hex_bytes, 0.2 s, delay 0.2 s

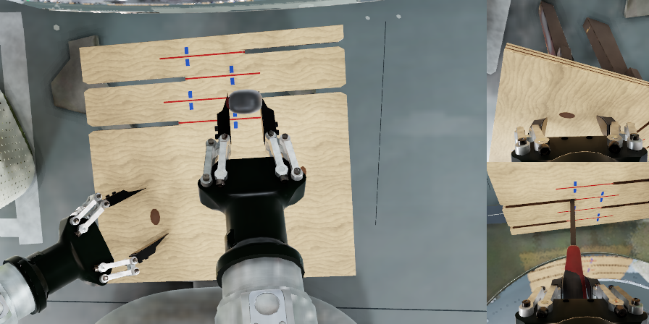R -69 568 -20, -15 70 70, -99 -15 -7, 29. L -214 732 -174, 58 76 28, -43 0 90, 66. Camera 954, -12 98 -14, 99 12 0

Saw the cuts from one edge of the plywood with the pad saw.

6EB8056F1800800800FFF802808806805800807537
